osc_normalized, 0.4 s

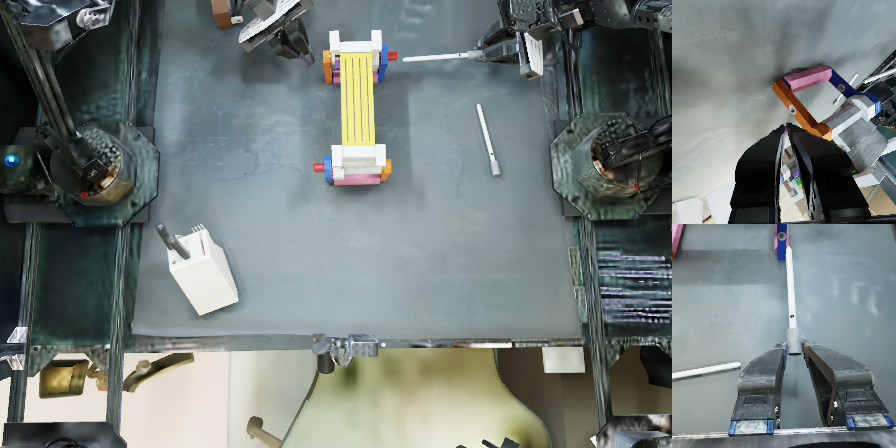R 208 -236 72, -1 75 -66, 100 4 2, 14. L 198 82 74, -40 -59 -70, 29 -81 51, 0. Camera -291 28 1039, 18 1 -98, -1 -100 -1

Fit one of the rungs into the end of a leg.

[0.002, 0.040, -0.056, 0.008, -0.018, -0.014, 1.00, 0.000, 0.000, 0.000, 0.000, 0.000, 0.000, 1.00]
